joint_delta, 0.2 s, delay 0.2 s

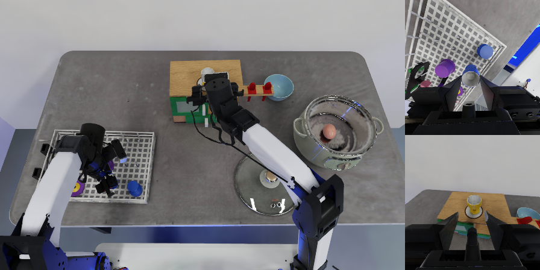R joints 36 112 101 -16 19 15, 512 -20 248, 86 20 -46, 18 -98 -8, 59. L joints -2 84 67 -70 0 59, 258 297 113, 2 0 -100, -87 -50 -2, 44. Camera -4 8 915, 46 -1 -89, 0 -100 1

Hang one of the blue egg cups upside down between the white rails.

R474446452431330796501 L458503522598596693456
